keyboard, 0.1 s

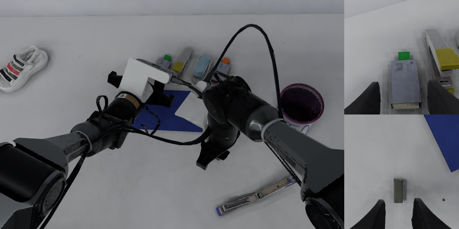R 98 831 325, 4 100 0, 56 -2 83, 21. L -41 830 503, 36 45 82, 91 2 -41, 38. Camera 868, 0 90 44, 100 0 0

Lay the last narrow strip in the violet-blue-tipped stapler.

R> x1 L> x1
